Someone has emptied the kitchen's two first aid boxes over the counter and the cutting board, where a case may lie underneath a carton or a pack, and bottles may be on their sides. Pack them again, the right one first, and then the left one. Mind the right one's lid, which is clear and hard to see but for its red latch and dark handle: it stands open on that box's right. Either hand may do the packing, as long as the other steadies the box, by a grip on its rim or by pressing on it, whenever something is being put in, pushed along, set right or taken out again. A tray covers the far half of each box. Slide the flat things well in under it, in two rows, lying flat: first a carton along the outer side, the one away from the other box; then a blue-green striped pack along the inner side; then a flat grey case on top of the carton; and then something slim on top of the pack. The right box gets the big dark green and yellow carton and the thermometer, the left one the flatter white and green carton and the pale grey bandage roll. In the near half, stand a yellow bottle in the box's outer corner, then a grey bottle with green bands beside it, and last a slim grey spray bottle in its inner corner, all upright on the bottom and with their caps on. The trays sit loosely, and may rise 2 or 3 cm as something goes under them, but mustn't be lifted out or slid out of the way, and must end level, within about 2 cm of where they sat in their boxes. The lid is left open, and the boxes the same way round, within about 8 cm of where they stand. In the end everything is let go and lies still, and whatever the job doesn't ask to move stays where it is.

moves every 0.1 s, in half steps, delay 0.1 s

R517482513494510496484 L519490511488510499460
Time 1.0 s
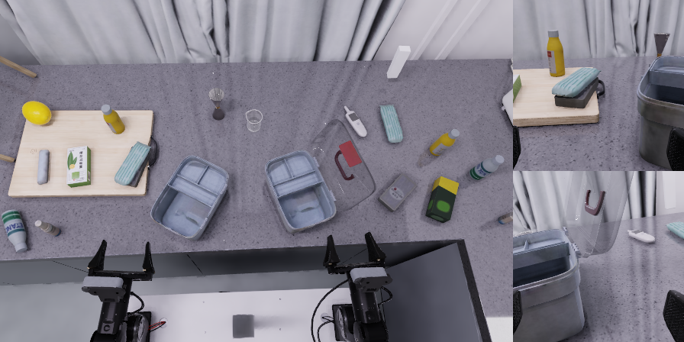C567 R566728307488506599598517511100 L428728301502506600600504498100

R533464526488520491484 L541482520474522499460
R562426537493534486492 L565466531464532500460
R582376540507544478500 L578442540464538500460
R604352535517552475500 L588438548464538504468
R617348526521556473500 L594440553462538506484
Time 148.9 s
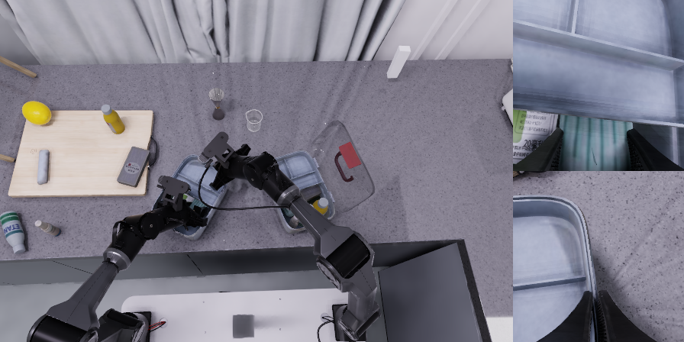C567 R479732355450579535557500582003 L470743329544579543588471462039

R502506498 L502492498
R502506498 L502492500
R502506498 L502492500
R502506498 L502494500
R502506498 L500494500
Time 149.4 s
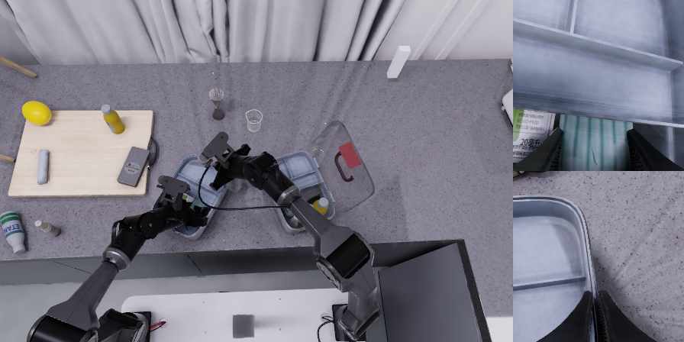C567 R479732355450579535557500582003 L470742328545578542588470463039

R500506498 L500496500
R500506498
R502506498
R502506498
R502506498 L500500500502500500517
R502506498 L500500500502500500517
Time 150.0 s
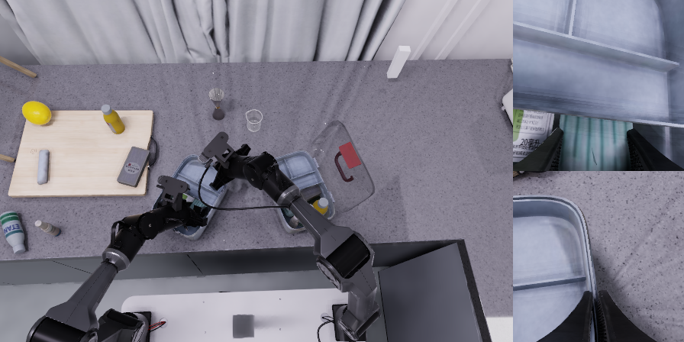C567 R479732355450579535557500582003 L470742328545578543588470462040

R502506498 L500500500500500500514
R502506498 L502504498
R500506498 L504504496
R500508498 L504504496
R502506498 L502504496
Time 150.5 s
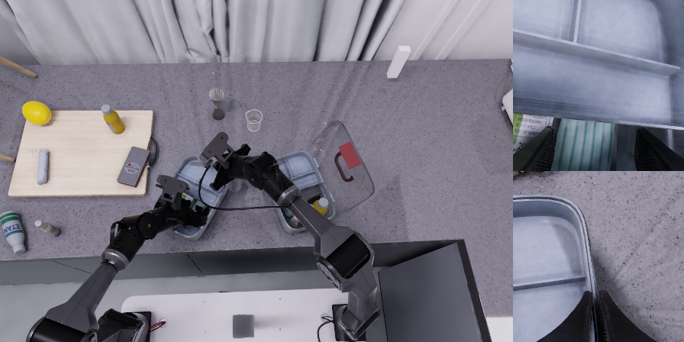C567 R479732355450580535557500582003 L470741329545577544588470462054

R502506498 L498488490502506506500
R502506498 L495474484503510512500
R502506498 L491460482507510518500
R502506498 L487452485509508520500
R502506500 L482448495515506521500
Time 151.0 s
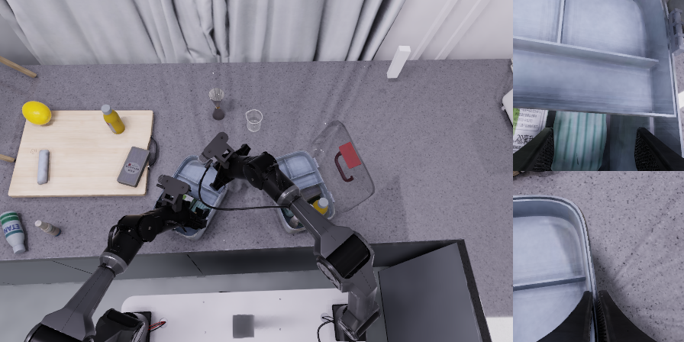C567 R479732355450580535557499582003 L470737326543579543587476458054

R502506500 L480446501519506521500
R500506498 L480444507525510523500
R500506498 L482440509531512526500
R502506500 L471436519535512526532
R502506500 L461432526539512524532
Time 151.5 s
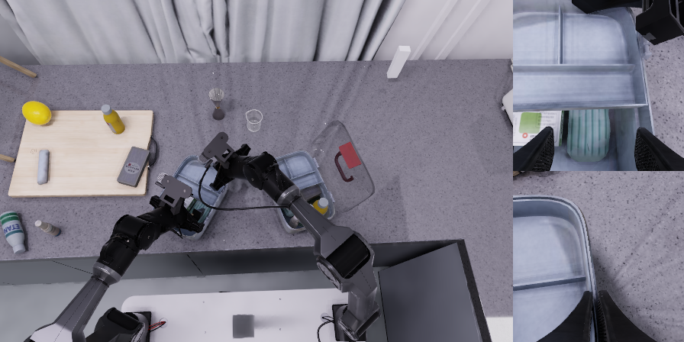C567 R479732355450580535557499582003 L468726325536579550586494449061

R500506500 L438446541533502512519
R500506498 L419460552530494501500
R502506498 L407484560521480485500
R502506500 L405500561515472475500
R500506500 L399518559512466469500
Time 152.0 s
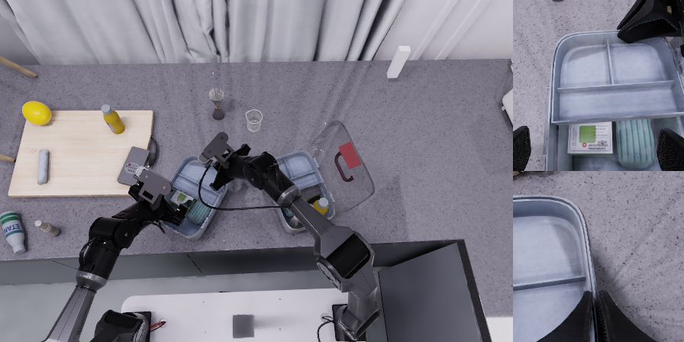C567 R479732355450580535557499582003 L455719331534571562587502450086

R500506498 L393526559508460466500
R502506498 L381544558507462474500
R502506500 L369558558505464480500
R502506500 L374566546508478500500
R502506498 L384566536507488514500
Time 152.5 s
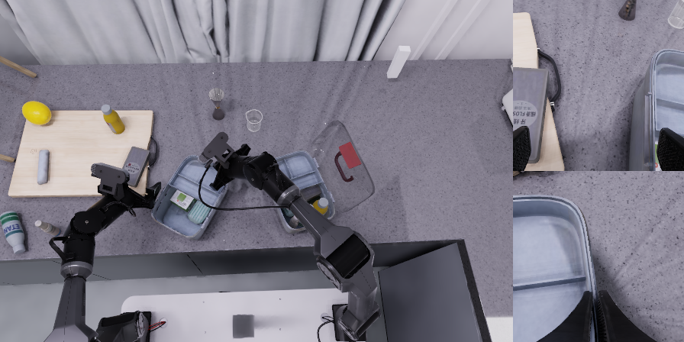C567 R479732355450580535557499582003 L433725342530561573595487472086

R500506498 L413556522507498520500
R500506498 L433548513503502518500
R502506500 L464532504502504510500
R502506500 L484520499
R500506498 L498512498
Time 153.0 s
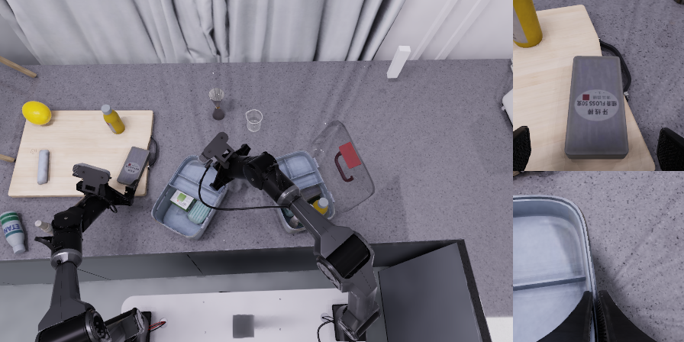C567 R479732355450580535557499582003 L417733346520561577596501473086

R500506498 L502510496496500494500
R502506500 L504510496496500494500
R502506498 L504510496496500494500
R502506498 L504508496496500494500
R500506500 L504506496
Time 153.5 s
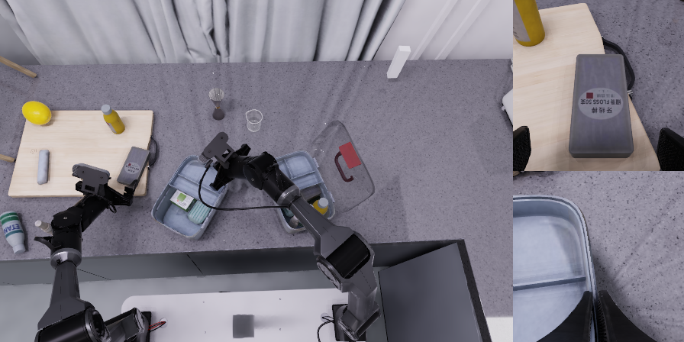C567 R479732355450580535557499582003 L416734346520561577596501474086

R502506500 L504502496
R502506498 L504502498
R500506498
R500506500
R502506500
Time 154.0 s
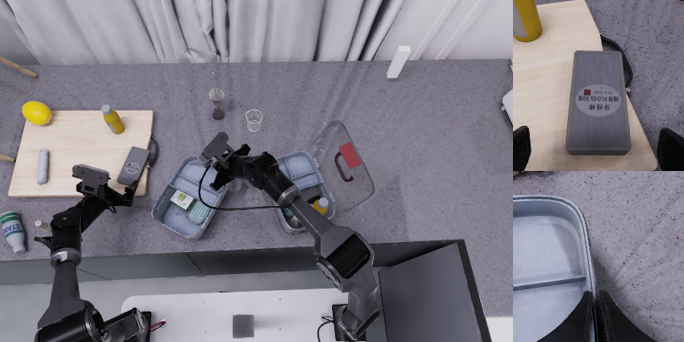C567 R479732355450580535557499582003 L417735346521561576596499474086

R500506498 L507524512
R500506498 L513548527
R502506500 L516560535
R502506500 L514560537
R502506498 L509534524
R500506498 L505514512
